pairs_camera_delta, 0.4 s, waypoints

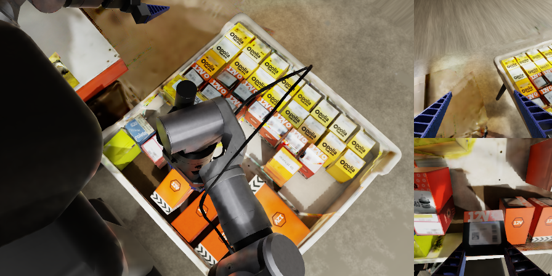R -53 89 990, -9 34 93, 70 69 -18, 52. L -114 -335 982, 74 -21 64, 44 87 -23, 103. Camera 1104, 0 -26 -96

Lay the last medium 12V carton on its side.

R: position x=-6 y=+12 z=+13 rotation rx=-2.1 ry=-2.1 rz=+0.6 grip=-40
